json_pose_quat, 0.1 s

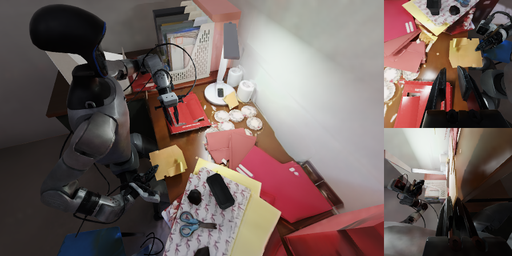R 99 -136 43, 82 58 -7, -5 -4 -100, 2. L 204 -28 150, 5 -71 -70, -100 -8 1, 18. Camera 150 -427 647, 18 57 -80, 95 -30 0
{"right": {"position": [0.099, -0.136, 0.043], "rotation": [0.606, -0.649, 0.336, -0.314], "gripper": 0.002}, "left": {"position": [0.204, -0.028, 0.150], "rotation": [0.265, 0.678, -0.626, 0.281], "gripper": 0.018}}

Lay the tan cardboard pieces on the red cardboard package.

{"right": {"position": [0.100, -0.136, 0.049], "rotation": [0.613, -0.642, 0.333, -0.317], "gripper": 0.000}, "left": {"position": [0.205, -0.028, 0.152], "rotation": [0.265, 0.677, -0.626, 0.282]}}
